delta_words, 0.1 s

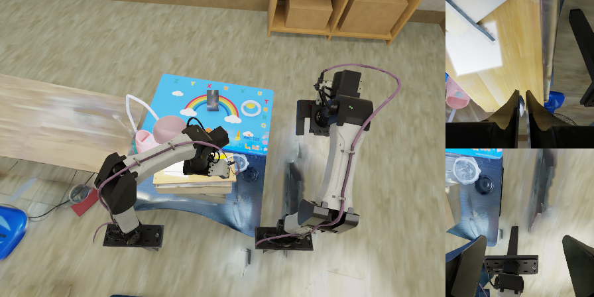R 295 674 416, 2 87 49, 100 0 -3, 87. L -107 863 354, -7 100 0, -10 -1 -99, 7. Camera 1086, 2 89 46, 100 -2 0

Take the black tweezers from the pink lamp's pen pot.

L left 11 down 4 near 3 tipnear 3 cw 1 tipleft 3 close 7
